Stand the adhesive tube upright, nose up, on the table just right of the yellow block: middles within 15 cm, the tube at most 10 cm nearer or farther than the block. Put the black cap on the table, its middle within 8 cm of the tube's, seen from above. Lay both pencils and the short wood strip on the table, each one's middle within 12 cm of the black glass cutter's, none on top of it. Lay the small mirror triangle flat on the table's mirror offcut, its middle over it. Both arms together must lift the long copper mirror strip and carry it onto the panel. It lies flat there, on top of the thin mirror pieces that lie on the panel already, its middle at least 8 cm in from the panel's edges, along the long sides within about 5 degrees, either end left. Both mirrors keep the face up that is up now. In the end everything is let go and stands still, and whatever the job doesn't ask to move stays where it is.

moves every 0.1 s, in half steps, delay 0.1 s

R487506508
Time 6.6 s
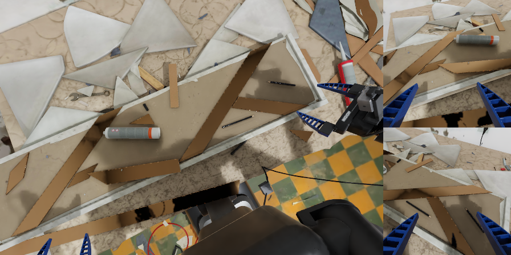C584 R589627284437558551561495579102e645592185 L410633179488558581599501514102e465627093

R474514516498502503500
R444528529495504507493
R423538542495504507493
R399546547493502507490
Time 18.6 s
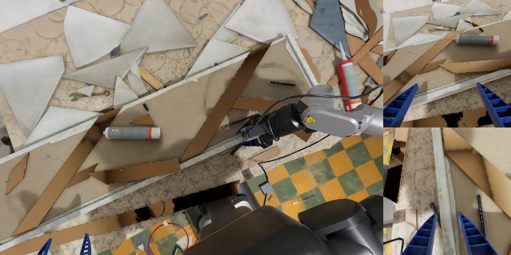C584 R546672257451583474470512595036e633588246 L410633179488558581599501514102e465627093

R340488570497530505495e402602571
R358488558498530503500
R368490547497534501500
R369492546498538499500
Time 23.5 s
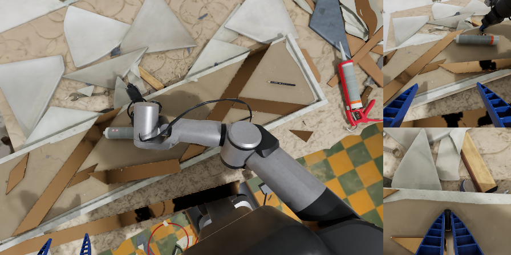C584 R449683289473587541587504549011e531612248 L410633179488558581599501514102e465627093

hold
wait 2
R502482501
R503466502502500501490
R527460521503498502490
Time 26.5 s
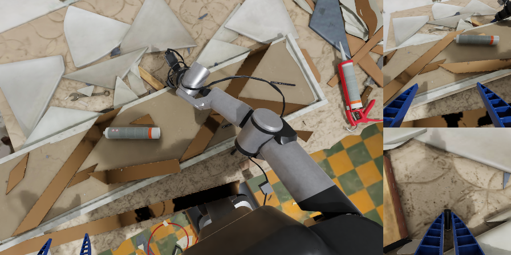C584 R478698333469582549585500553017e545617257 L410633179488558581599501514102e465627093

hold
hold
hold
hold
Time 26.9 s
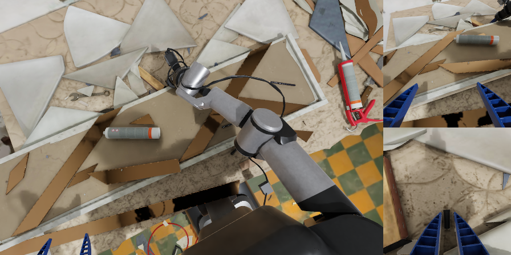C584 R478698334469582549585500553021e545616257 L410633179488558581599501514102e465627093

hold
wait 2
R502482501
R500464500
R499426502501496498500
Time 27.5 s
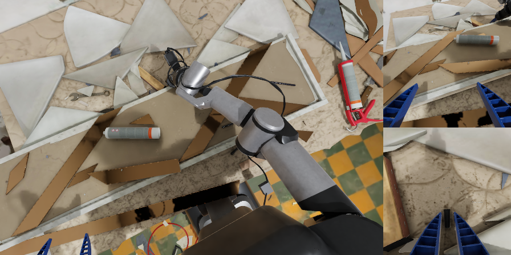C584 R479695333470582548585500553021e547616258 L410633179488558581599501514102e465627093

R498400499499494497500
R524390490496490492500
R552394477493486485500
R590432467489480473500
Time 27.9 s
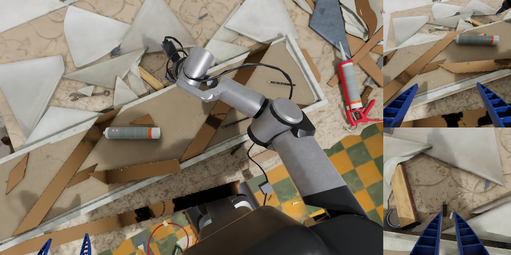C584 R483677331472585544582497557021e556612264 L410633179488558581599501514102e465627093

R613468456485478468500
R626486451483478464500
R627488449484478463500
R627488454485478465500
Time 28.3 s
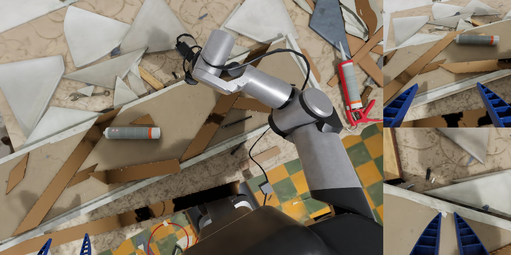C584 R506671321487594530570487570021e570606270 L410633179488558581599501514102e465627093

R633486458487476467500
R640486470488476468505
R639490471489476470505
R640492480489478478500
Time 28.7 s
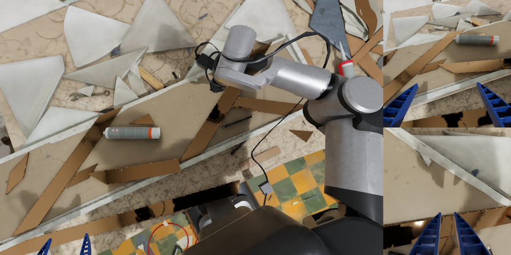C584 R532669312505598519553482583024e585593272 L410633179488558581599501514102e465627093

R639494484488476482500
R642498495488478489500e590456475
R640502501486478495500e590454467
R643502518489480502500
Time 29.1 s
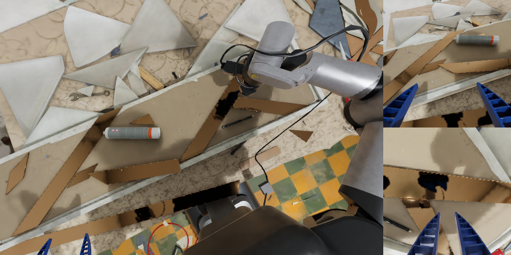C584 R556668310511599512537485592025e601586270 L410633179488558581599501514102e465627093

R639504523490482508500
R639506528490486508500
R632506527490486508500
R603518523493488507500
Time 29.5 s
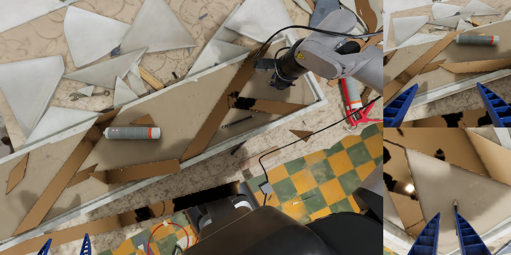C584 R586668315505600504519495598025e617579262 L410633179488558581599501514102e465627093

R581526517494490505500
R540532506494492505500
R514532500
R499520497
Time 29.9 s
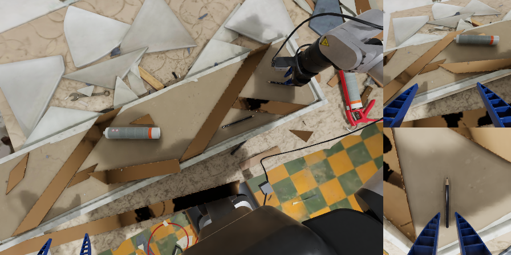C584 R599673318500600501512499599025e619580260 L410633179488558581599501514102e465627093

R501508498
hold
hold
hold
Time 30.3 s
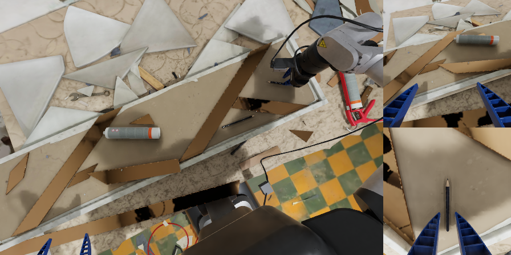C584 R599675318500600500512500599025e619582260 L410633179488558581599501514102e465627093

R500520500
R502536501
R506538499
R506532499
R504520501
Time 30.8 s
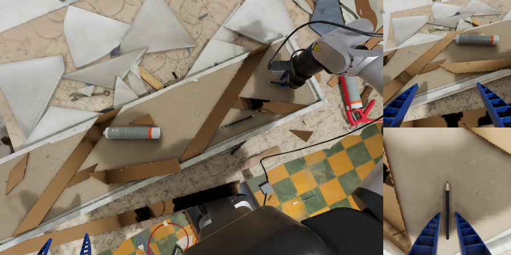C584 R599680318500600500512500599025e618584261 L410633179488558581599501514102e465627093

R503508499
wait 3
R502502501
R500506500
R500508500
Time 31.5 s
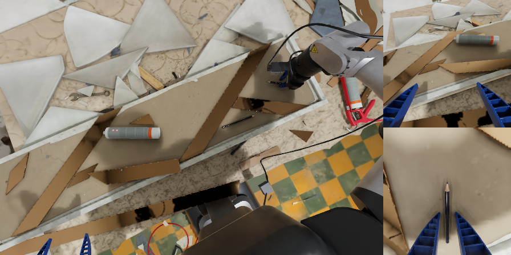C584 R600682318500600500512500599025e618585261 L410633179488558581599501514102e465627093

R500508500
R500500500
hold
R500498500
